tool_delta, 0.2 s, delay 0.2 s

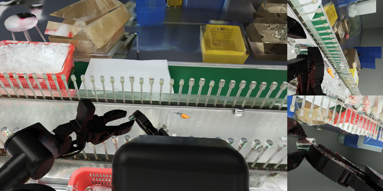R -20 685 507, -60 0 80, -16 -98 -12, 25. L -57 676 489, 75 34 57, 60 0 -80, 41. Camera 1063, 0 75 67, 100 0 0

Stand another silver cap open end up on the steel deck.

R502501500500500564489 L508499505500500500501
